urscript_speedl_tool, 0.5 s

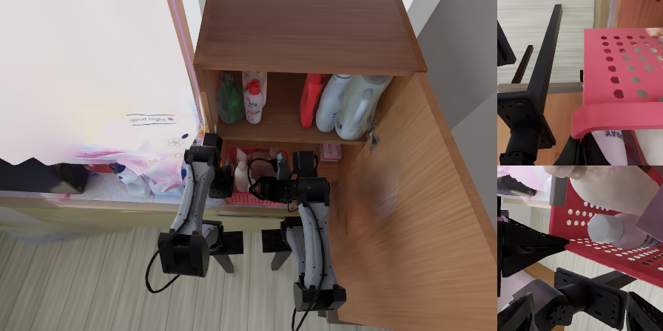R 25 769 310, -68 69 26, 73 68 12, 62. L -71 828 332, 31 95 -2, 6 0 100, 4. Camera 972, -1 89 46, 100 1 0

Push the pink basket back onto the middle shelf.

speedl(in_tool([-0.066, -0.001, 0.056, 0.26, -0.04, -0.95]), a=5) # right
rq_move(188) # right
speedl(in_tool([0.000, 0.000, 0.000, 0.00, 0.00, 0.00]), a=5) # left
rq_move(255) # left
